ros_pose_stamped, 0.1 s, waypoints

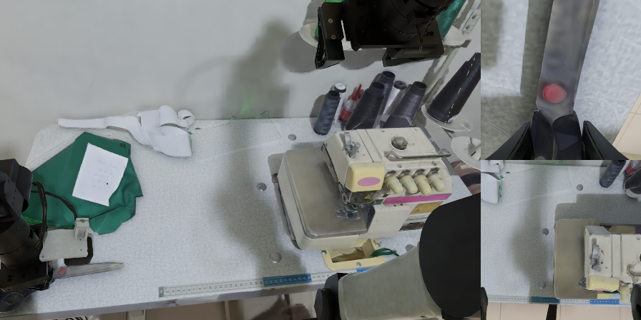R 276 -259 416, 48 2 -88, 2 -100 -1, 98. L 199 241 30, -1 0 -100, -98 -20 1, 34. Camera -93 -20 654, 64 -17 -75, -16 -98 8
right_pose: {position: {x: 0.2759, y: -0.2587, z: 0.4164}, orientation: {x: -0.968, y: -0.008, z: -0.250, w: 0.008}}
right_gripper: {position: 0.0982}
left_pose: {position: {x: 0.1988, y: 0.2408, z: 0.0299}, orientation: {x: 0.775, y: -0.632, z: -0.003, w: 0.002}}
left_gripper: {position: 0.0344}

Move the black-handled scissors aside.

right_pose: {position: {x: 0.2759, y: -0.2587, z: 0.4163}, orientation: {x: -0.968, y: -0.008, z: -0.249, w: 0.008}}
left_pose: {position: {x: 0.2009, y: 0.2408, z: 0.0263}, orientation: {x: 0.741, y: -0.671, z: -0.005, w: 0.003}}
left_gripper: {position: 0.0000}
